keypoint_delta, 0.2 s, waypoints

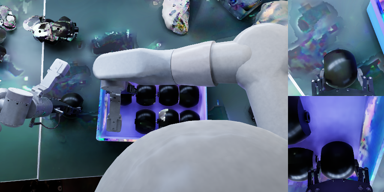R -76 849 252, 0 100 9, -100 0 4, 68. L -263 854 206, 21 95 25, 91 -10 -40, 70. Camera 899, 0 96 27, 100 0 0

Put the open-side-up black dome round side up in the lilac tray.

R501501500504500500495500499 L514505495487507504477494505
